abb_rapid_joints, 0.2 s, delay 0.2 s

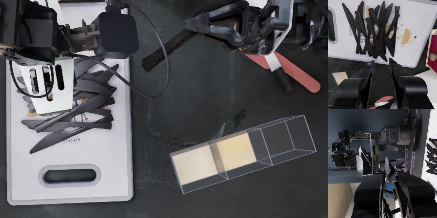R joints -2 -8 61 6 -52 87, 30 -50 222, 12 99 0, 0 0 -100, 6. L joints -3 -3 19 2 73 -12, -17 141 157, 0 -1 -100, 98 19 0, 23. Camera -116 -2 709, 7 -2 -100, 0 -100 2
T_ROB_R: MoveAbsJ [-1.9,-8.3,60.9,6.0,-52.5,87.2], vmax, fine, tool0;
T_ROB_R: g_MoveTo 6.4;
T_ROB_L: MoveAbsJ [-2.7,-2.6,18.8,1.7,73.1,-11.8], vmax, fine, tool0;
T_ROB_L: g_MoveTo 23.0;

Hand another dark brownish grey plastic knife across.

T_ROB_R: g_MoveTo 0.0;
T_ROB_L: MoveAbsJ [-3.7,-7.8,35.4,1.5,62.4,-0.8], vmax, fine, tool0;
